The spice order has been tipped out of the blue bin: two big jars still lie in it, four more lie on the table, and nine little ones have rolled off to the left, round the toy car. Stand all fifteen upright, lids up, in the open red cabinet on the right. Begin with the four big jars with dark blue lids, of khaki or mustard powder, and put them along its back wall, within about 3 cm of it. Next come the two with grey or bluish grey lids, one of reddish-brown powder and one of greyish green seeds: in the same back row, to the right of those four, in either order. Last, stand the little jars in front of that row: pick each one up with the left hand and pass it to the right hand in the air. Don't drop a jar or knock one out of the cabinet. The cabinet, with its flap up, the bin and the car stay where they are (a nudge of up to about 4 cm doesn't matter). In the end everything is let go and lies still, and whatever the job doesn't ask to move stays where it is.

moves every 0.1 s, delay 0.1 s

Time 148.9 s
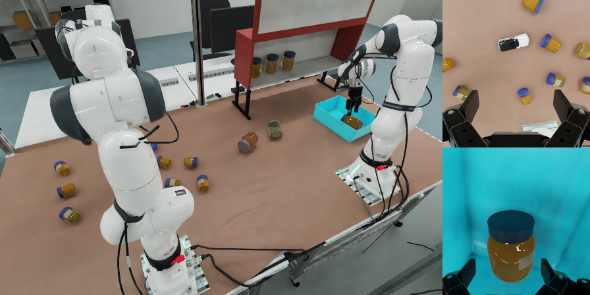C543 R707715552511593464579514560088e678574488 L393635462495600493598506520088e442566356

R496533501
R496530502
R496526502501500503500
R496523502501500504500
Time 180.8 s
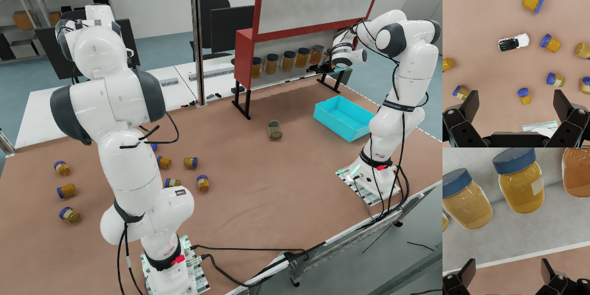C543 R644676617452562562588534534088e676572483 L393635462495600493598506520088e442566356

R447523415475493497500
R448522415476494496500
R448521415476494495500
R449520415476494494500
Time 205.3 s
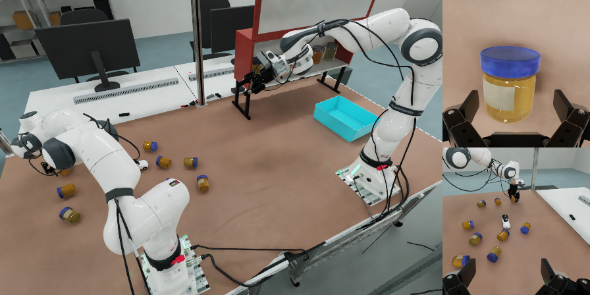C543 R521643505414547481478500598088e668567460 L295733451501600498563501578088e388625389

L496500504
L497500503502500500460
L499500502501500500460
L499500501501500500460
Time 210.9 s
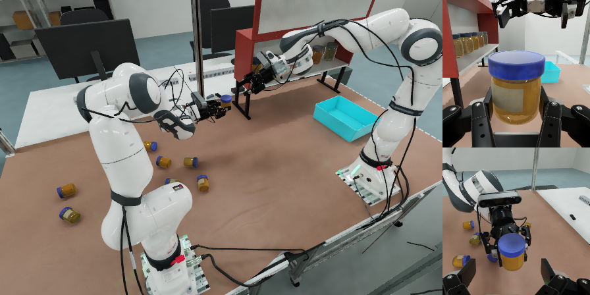C543 R520643505414547481478500598088e668567460 L509662504589500546546500411053e431582386

L498499499
L498499499
L499499499
L499498499
L499498499
L500498499
L500498499
L500498499
L500498499
L500498499
L500498499
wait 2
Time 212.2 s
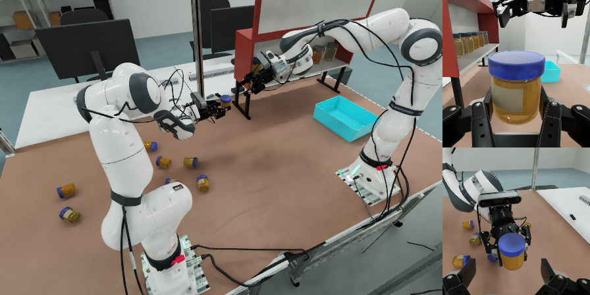C543 R520643505414547481478500598088e668567460 L508662504589501546546500411053e431582386

hold
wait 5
R492510498
R483520497502500500500
R468529494
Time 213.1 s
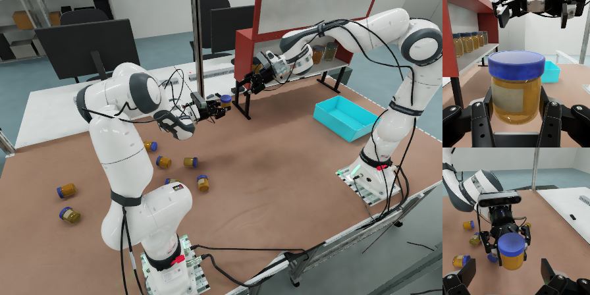C543 R520643504414547481478500598088e666567461 L508662503589501546546500411053e431581386

R454536492503500500500
R446533493
R442527495
R450519499
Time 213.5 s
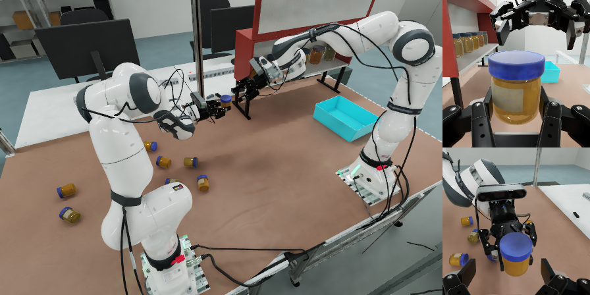C543 R512650501415550481477499597088e661569463 L508662503589501546546500411053e431581386

R460512502
R472507504
R482505505
R488504504
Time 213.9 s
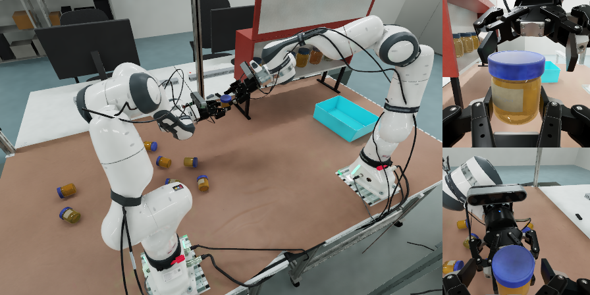C543 R502653500415549481478499597088e653573467 L508662503589501546546500411053e431581386

R491505503
R492506503
R492507502
R494507502501500501460
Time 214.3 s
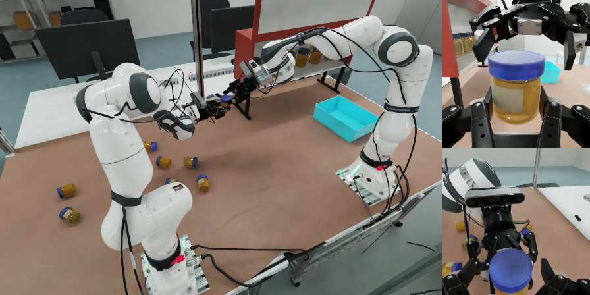C543 R502653500415549482478498597088e652574468 L508662503589501546546500411053e431581386

R495505502501500501460
R498502503500501501460
R500499503500501501460
R501498500499500501460
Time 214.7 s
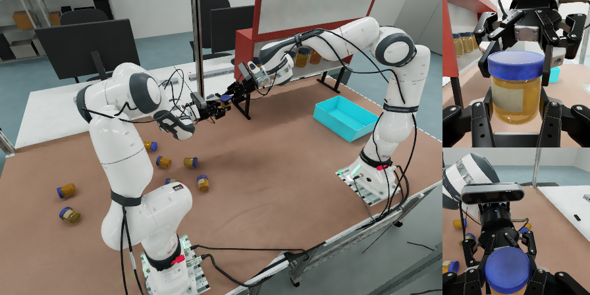C543 R501654501415549482478497597056e651575469 L508662503589501546546500411053e431581386

R502498500499500501460
R502498500499500501460
R502498500
R502498500
R502498500
R502498500
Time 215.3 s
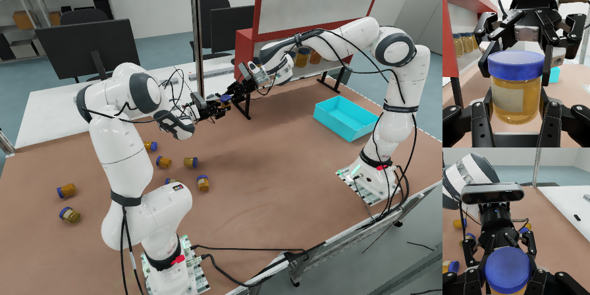C543 R501654501415549482478497597056e651575469 L508662503589501546546500411053e431581386

R502498500
R502498500
R502499500
R502499500
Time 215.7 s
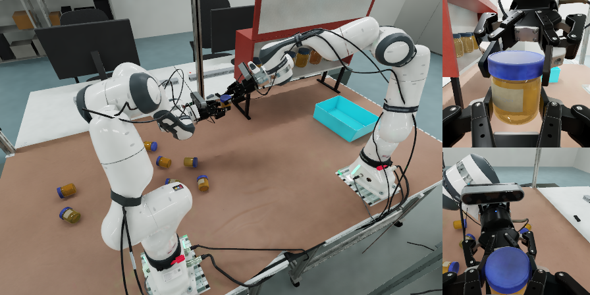C543 R501654501414548482478497597056e651574469 L508662503589501546546500411053e432581386

R502499500
R502499500
R502499500
R502499500
R502499500
R502499500
R502499500
R502499500
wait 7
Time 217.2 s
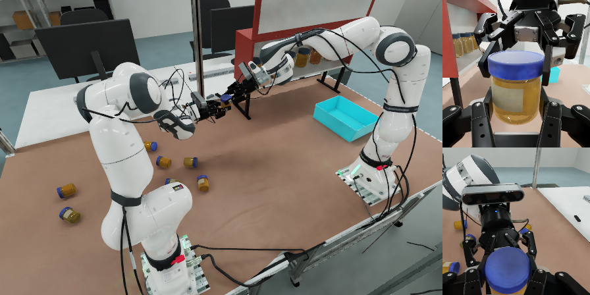C543 R501654501414548482478497597056e651574469 L509662503589500546546500411053e432581386

hold
L499501500500500500536
L499501500500500500536
L499501500500500500536
L499501500500500500527
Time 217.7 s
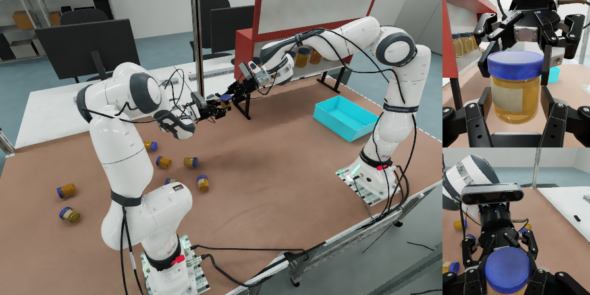C543 R501654502414548482478497598056e651574469 L509662503589500546546500411074e432581386

R499500497 L499501500500500500515
R498500496
R498500497
R498500497
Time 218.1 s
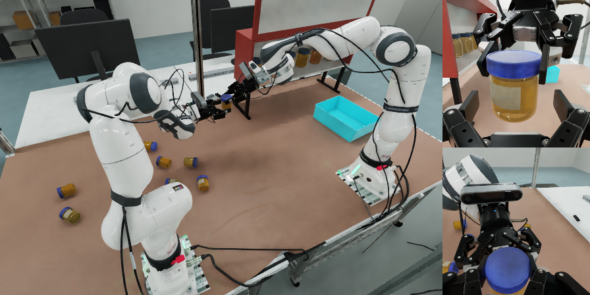C543 R501654501414548482478498598056e651574469 L508662503589501546546500411088e432581386

R498500498
R499500498
hold
hold
hold
